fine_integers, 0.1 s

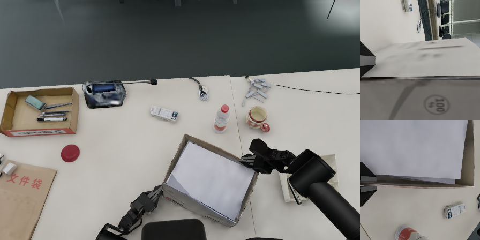R 364 -280 212, 25 57 -78, 90 -44 -3, 7. L 301 58 56, 68 -71 -17, -72 -69 -2, 0. Camera 77 -30 1325, 39 0 -92, -4 -100 -2
36402,-27961,21200,-22591,-14002,-7679,676,30142,5784,5607,19109,-8403,16234,0

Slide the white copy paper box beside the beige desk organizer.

37616,-29270,21283,-22801,-14116,-7823,296,28277,3506,5598,18782,-8486,15967,0
